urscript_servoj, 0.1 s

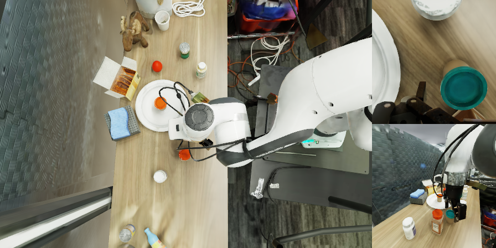R joints 13 8 4 -140 -1 148 -42, 468 144 53, 0 1 -100, -85 52 0, 83. Camera 473 254 932, 4 -17 -99, -98 -18 -1
servoj([0.2235, 0.1416, 0.0695, -2.4392, -0.0128, 2.5817, -0.7291])
rq_move(0)

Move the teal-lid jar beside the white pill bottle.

servoj([0.2224, 0.1570, 0.0683, -2.4342, -0.0136, 2.5889, -0.7304])
